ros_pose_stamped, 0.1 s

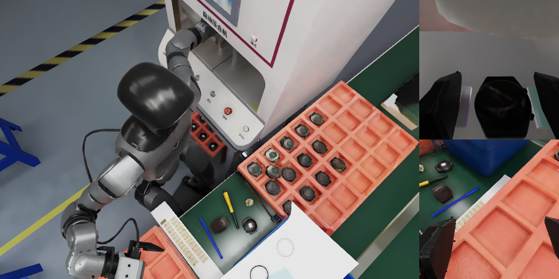R 170 -271 172, 74 35 -57, 42 -91 -2, 80. L -84 622 148, 31 92 -24, 95 -32 1, 65. Camera 261 -167 890, -21 34 -92, 85 53 0
right_pose: {position: {x: 0.1703, y: -0.2714, z: 0.1718}, orientation: {x: -0.868, y: -0.184, z: -0.449, w: 0.107}}
right_gripper: {position: 0.0798}
left_pose: {position: {x: -0.0835, y: 0.6218, z: 0.1480}, orientation: {x: -0.639, y: -0.462, z: -0.501, w: 0.356}}
left_gripper: {position: 0.0649}

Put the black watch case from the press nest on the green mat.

left_pose: {position: {x: -0.0805, y: 0.6222, z: 0.1470}, orientation: {x: -0.643, y: -0.457, z: -0.501, w: 0.354}}
left_gripper: {position: 0.0636}
